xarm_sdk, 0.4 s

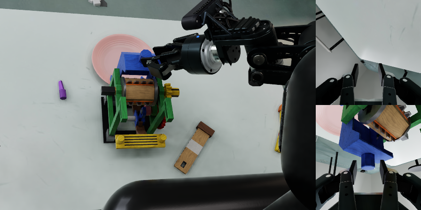R 419 -17 256, 47 45 -76, -68 73 2, 41. L 309 419 157, 75 17 -64, -62 50 -60, 41. Camera 3 203 857, 42 -30 -85, -15 -95 27
right.set_servo_cartesian([419.4, -17.4, 255.6, 178.5, 40.7, -138.2])
right.set_gripper_position(402)
left.set_servo_cartesian([308.9, 418.6, 157.4, -136.6, 29.0, -104.3])
left.set_gripper_position(403)

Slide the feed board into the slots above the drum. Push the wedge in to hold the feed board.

right.set_servo_cartesian([407.5, -28.7, 276.6, 178.7, 40.8, -137.9])
right.set_gripper_position(411)
left.set_servo_cartesian([309.1, 418.5, 157.6, -136.7, 29.1, -104.3])
left.set_gripper_position(411)
